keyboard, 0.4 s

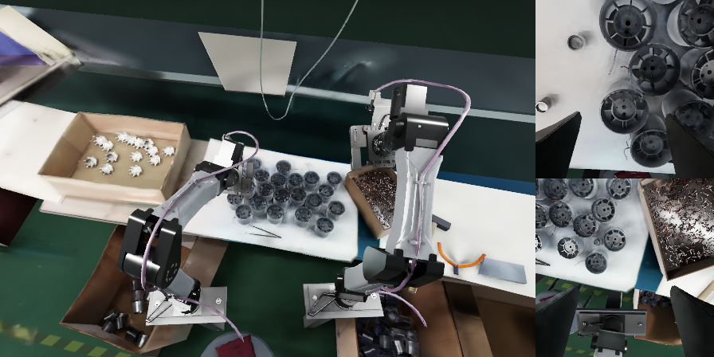R 273 614 416, -2 87 49, 100 -1 6, 87. L -96 833 462, 9 86 51, 99 -4 -10, 81. Camera 927, 1 86 51, 100 -2 0

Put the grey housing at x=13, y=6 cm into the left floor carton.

L> r1
